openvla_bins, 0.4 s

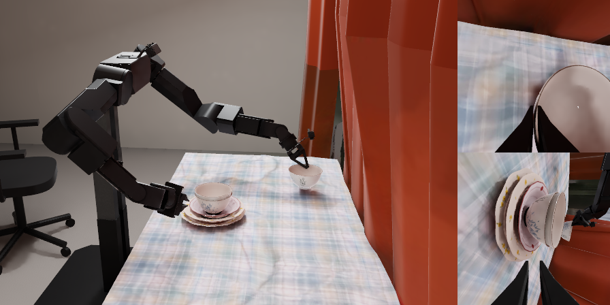R -142 163 1581, 48 20 85, 28 -96 6, 12. L 311 53 1951, 59 81 -5, -12 3 -99, 5. Camera 813, 0 -94 -34

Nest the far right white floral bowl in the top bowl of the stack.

128 128 128 128 128 128 31 128 127 126 128 128 128 0
